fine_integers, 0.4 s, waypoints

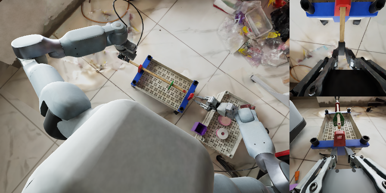R 390 -170 151, -1 82 -57, 100 2 1, 25. L 373 331 183, 0 -3 -100, -100 -3 0, 20. Camera 91 18 1181, 14 8 -99, 52 -85 0
38966,-17042,15146,-16146,-16669,-8592,2490,37258,33058,18268,22437,-21745,298,1991

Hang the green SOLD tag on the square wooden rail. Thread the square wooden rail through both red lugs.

38746,-16114,15182,-16127,-16655,-8558,2394,37185,31821,18333,22436,-21765,194,0
